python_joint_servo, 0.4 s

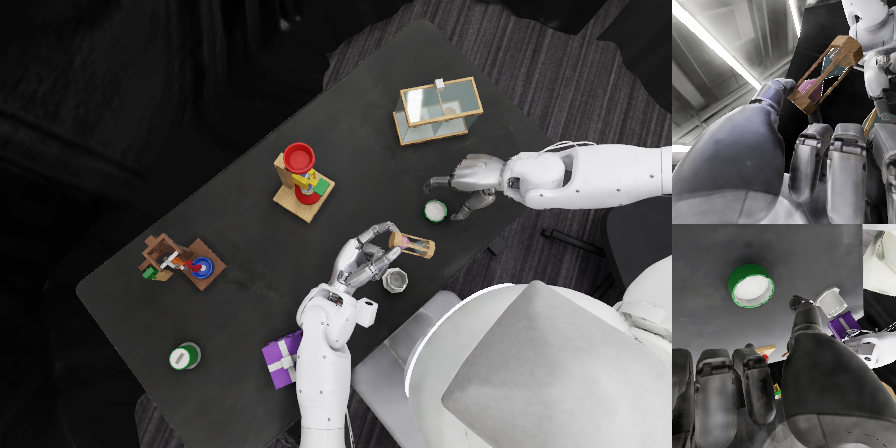R joints 30 -84 20 114 -99 -13 -5, 323 -248 73, 2 40 -92, -100 2 -2, 77, tips -56 -55 202, -55 -144 200, -22 -77 98, -3 -78 93, 16 -85 82. L joints 25 -33 37 93 -29 27 -3, 335 -60 232, -39 -79 47, 53 -61 -58, 33, tips -49 72 198, -50 113 197, -28 75 100, -8 77 94, 9 86 86. Camera 335 103 996, 14 -13 -98, -69 -72 0
right.servo_j([0.517, -1.459, 0.358, 1.988, -1.730, -0.234, -0.087])
right.gripper.move(0.077)
right.move_thumb(-0.056, -0.055, 0.202)
right.move_index(-0.055, -0.144, 0.200)
right.move_middle(-0.022, -0.077, 0.098)
right.move_ring(-0.003, -0.078, 0.093)
right.move_little(0.016, -0.085, 0.082)
left.servo_j([0.443, -0.584, 0.653, 1.631, -0.508, 0.477, -0.053])
left.gripper.move(0.033)
left.move_thumb(-0.049, 0.072, 0.198)
left.move_index(-0.050, 0.113, 0.197)
left.move_middle(-0.028, 0.075, 0.100)
left.move_ring(-0.008, 0.077, 0.094)
left.move_little(0.009, 0.086, 0.086)

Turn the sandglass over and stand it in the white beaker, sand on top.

right.servo_j([0.511, -1.445, 0.348, 1.969, -1.764, -0.207, -0.133])
right.gripper.move(0.079)
left.servo_j([0.541, -0.630, 0.635, 1.658, -0.915, 0.492, 0.054])
left.gripper.move(0.018)
left.move_thumb(-0.049, 0.071, 0.198)
left.move_index(-0.050, 0.114, 0.197)
